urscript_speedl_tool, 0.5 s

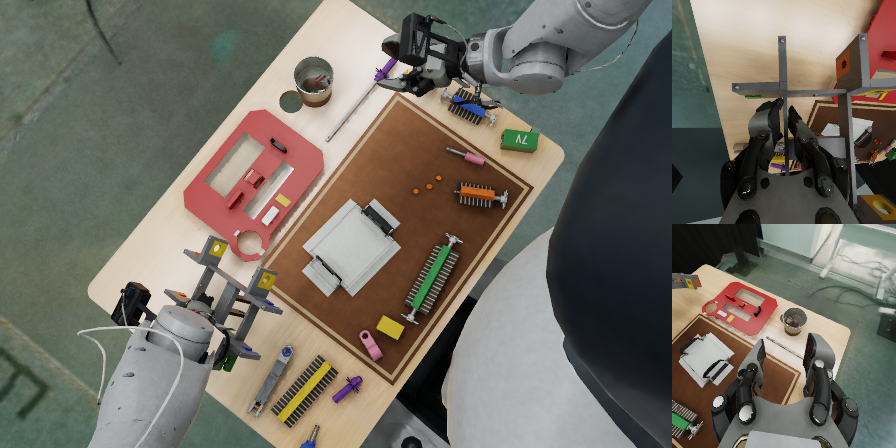R 81 886 422, -88 45 14, 14 -3 99, 54. L -237 1012 22, -9 97 22, 44 -16 88, 5. Camera 1109, 0 98 17, 100 0 0

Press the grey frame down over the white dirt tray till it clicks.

speedl(in_tool([-0.001, -0.120, -0.008, 0.30, 0.24, -0.19]), a=5) # right
rq_move(142) # right
speedl(in_tool([-0.055, 0.069, -0.020, -0.16, -0.29, -0.30]), a=5) # left
rq_move(255) # left
